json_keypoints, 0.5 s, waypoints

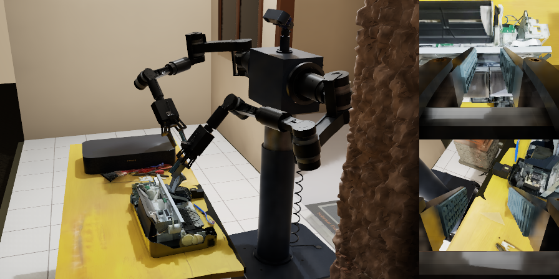R 434 -107 183, -22 60 -77, 94 34 0, 49. L 528 137 159, 65 -3 -76, -5 -100 0, 29. Camera 950 1675 873, -32 -88 -34, -94 35 0
{"right": {"points": [459.9, -179.5, 274.8, 401.4, -118.7, 182.7, 466.1, -95.7, 182.4]}, "left": {"points": [450.0, 141.1, 250.2, 526.3, 113.0, 158.7, 528.7, 161.4, 158.7]}}

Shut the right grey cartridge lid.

{"right": {"points": [460.0, -179.5, 274.6, 401.0, -118.9, 182.6, 466.5, -95.6, 182.3]}, "left": {"points": [425.6, 141.7, 233.6, 501.9, 113.8, 142.0, 504.1, 162.1, 141.9]}}
